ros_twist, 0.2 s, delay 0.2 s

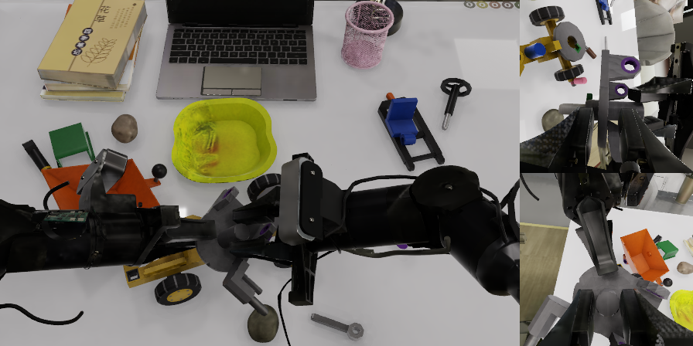R 278 -24 210, 12 90 -42, 99 -6 15, 20. L 281 31 200, 29 -82 -49, -16 -55 82, 19. Camera 6 -37 726, 56 -1 -83, -1 -100 0

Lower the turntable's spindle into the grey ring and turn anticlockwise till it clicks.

right_twist: {linear: {x: 0.000, y: 0.000, z: 0.000}, angular: {x: 0.00, y: 0.00, z: 0.00}}
right_gripper: {position: 0.000}
left_twist: {linear: {x: -0.022, y: 0.050, z: 0.033}, angular: {x: 0.00, y: 0.00, z: 0.00}}
left_gripper: {position: 0.021}
